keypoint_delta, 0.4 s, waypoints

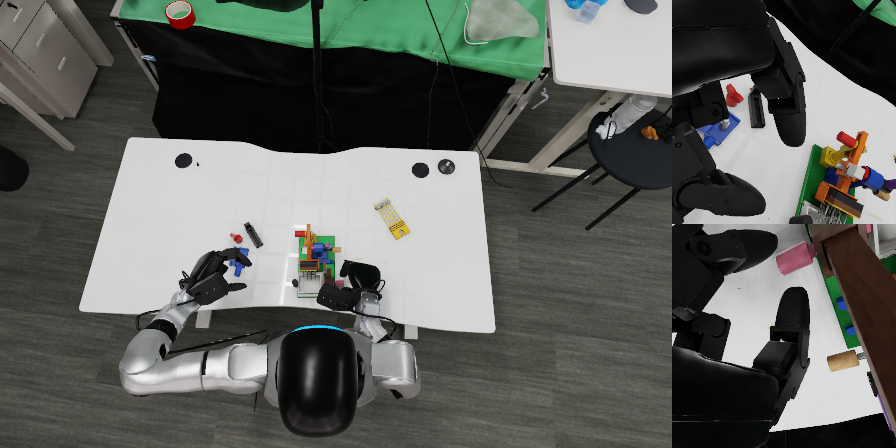R 20 1046 222, -35 94 4, -10 -8 99, 27, tips 4 68 133, 2 104 128, -42 45 65. L -233 911 213, 70 71 -5, -16 9 -98, 41, tips 12 -59 128, 11 -109 133, -36 -43 61. Camera 1091, 0 93 36, 100 0 0

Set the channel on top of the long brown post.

R505497501499499491499499506t500500500i500500500 L500500500499500494501499506t500499500i500500500m500500500
